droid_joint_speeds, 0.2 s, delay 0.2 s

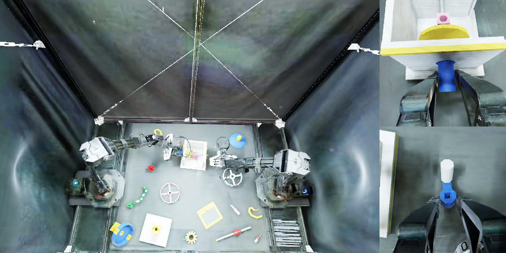R joints -17 7 39 -35 40 95, 170 -175 26, 41 3 -91, 9 -100 1, 20. L joints 39 12 32 -73 31 104, 198 61 67, -8 -70 -71, -100 10 1, 21. Camera -230 48 1236, 46 -3 -89, 0 -100 3

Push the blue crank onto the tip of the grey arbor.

[-0.26, -0.43, 0.19, 0.41, 0.01, 0.07, 0.87, 0.00, 0.00, 0.00, 0.00, 0.00, 0.00, 0.85]
